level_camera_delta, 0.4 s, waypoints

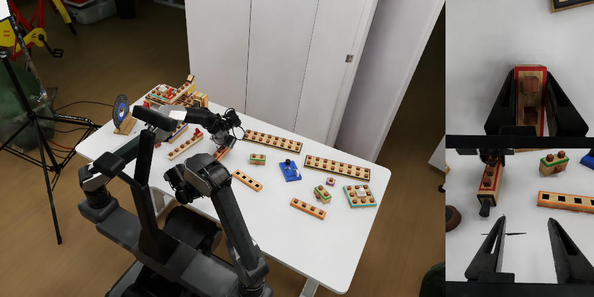R -36 964 861, 51 35 79, 84 1 -54, 48. L 19 1019 1083, 28 86 42, 84 -1 -55, 31. Camera 1042, 0 69 72, 100 0 0

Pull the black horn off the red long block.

R489508513500500500504 L500500500500500500469
